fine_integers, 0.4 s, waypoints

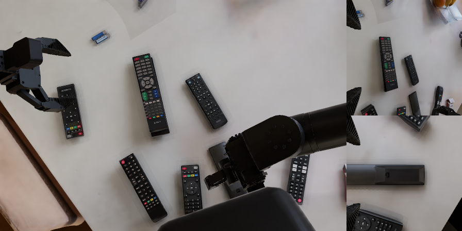R 166 -123 66, -10 -1 -99, -12 99 0, 94. L 471 166 212, -8 -67 -74, -99 13 -1, 95. Camera 166 35 1224, 16 -5 -99, -28 -96 0
16564,-12251,6623,1835,-30344,57,9399,47094,16637,21175,16622,-18913,6458,9460

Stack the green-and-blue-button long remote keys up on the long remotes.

16303,-12144,3336,1828,-30395,21,6815,47145,16699,21130,16637,-18883,6433,9447
